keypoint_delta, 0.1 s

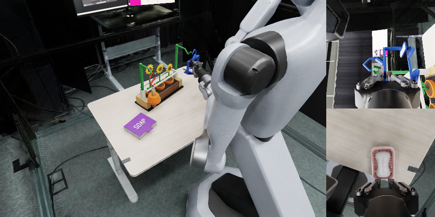R 377 723 877, 15 98 -10, 55 0 83, 21. L 149 578 1037, -31 -3 95, -1 100 3, 7. Camera 825, -1 67 74, 100 1 0

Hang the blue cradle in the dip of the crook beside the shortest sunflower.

R500500500497500495502500504 L500500500500493500500507500
